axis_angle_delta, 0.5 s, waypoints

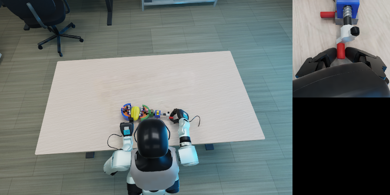R 301 -144 25, 10 63 -77, 99 -16 -1, 13, tips -10 72 124, -9 92 122, -47 42 56. L 275 131 33, 62 -13 -78, 76 -18 63, 0, tips 8 77 122, 8 84 125, 46 40 54. Camera -112 27 1105, 47 -1 -88, -5 -100 -2

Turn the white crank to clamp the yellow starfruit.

right position: 0.0 0.0 0.0; rotation: 0.13 0.63 0.76 0.1; gripper: 0.0; thumb: 0.0 0.0 0.0; index: 0.0 0.1 0.0
left position: -0.2 -1.2 0.3; rotation: -0.28 -0.29 -0.92 1.9; thumb: 0.0 0.0 0.0; index: 0.0 0.0 0.0; middle: 0.0 0.0 0.0
